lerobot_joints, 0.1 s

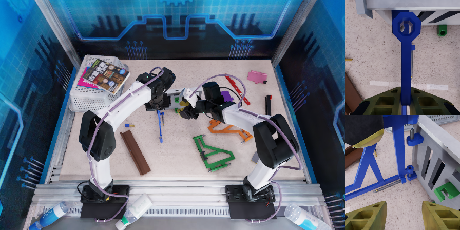R joints 26 98 57 2 -37 -25, 350 -19 146, 28 82 -50, 94 -34 -2, 33. L joints -36 109 99 -68 -8 -40, 342 83 165, 24 0 -97, 8 -100 2, 6. Camera -151 12 970, 49 1 -87, 0 -100 -1
{"right_j1.pos": 26.4, "right_j2.pos": 98.2, "right_j3.pos": 57.0, "right_j4.pos": 1.8, "right_j5.pos": -37.1, "right_j6.pos": -25.3, "right_grip.pos": 36, "left_j1.pos": -35.5, "left_j2.pos": 108.9, "left_j3.pos": 98.6, "left_j4.pos": -67.9, "left_j5.pos": -8.4, "left_j6.pos": -40.1, "left_grip.pos": 6}

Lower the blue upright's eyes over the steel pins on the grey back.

{"right_j1.pos": 26.4, "right_j2.pos": 98.2, "right_j3.pos": 57.0, "right_j4.pos": 1.8, "right_j5.pos": -37.1, "right_j6.pos": -25.3, "right_grip.pos": 36, "left_j1.pos": -35.3, "left_j2.pos": 109.2, "left_j3.pos": 96.8, "left_j4.pos": -65.7, "left_j5.pos": -9.9, "left_j6.pos": -40.2, "left_grip.pos": 0}
